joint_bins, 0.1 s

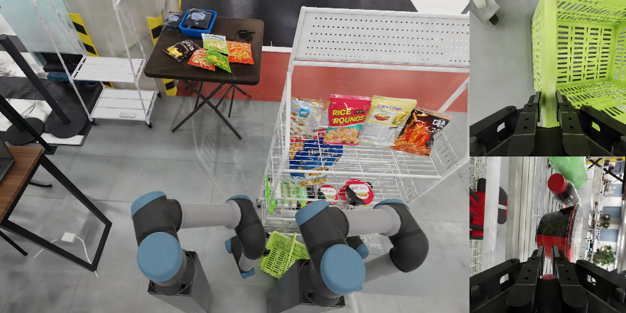R joints -253 25 81 -207 -24 192, 461 -522 425, 90 20 -39, 38 8 92, 11. L joints -244 40 53 -198 -106 -43, 256 -135 189, -15 -35 -93, -36 -85 38, 17. Camera -165 48 1849, 56 2 -83, 6 -100 2

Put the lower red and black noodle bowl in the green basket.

130 130 124 125 128 133 33 128 128 128 128 128 128 1
